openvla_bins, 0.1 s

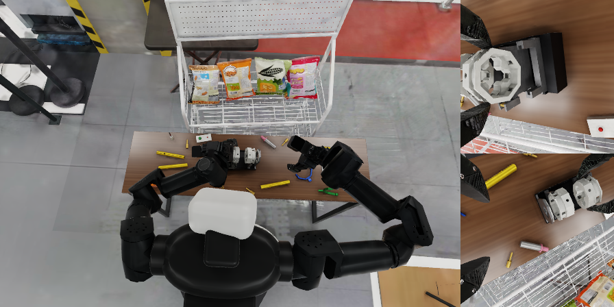R 266 11 1209, -29 -1 96, 45 -88 13, 80. L 30 6 1296, 38 9 92, 5 -100 8, 78. Camera 1327, -1 -35 -94

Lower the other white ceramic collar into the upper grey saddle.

128 128 128 128 128 128 204 128 128 128 128 128 128 224
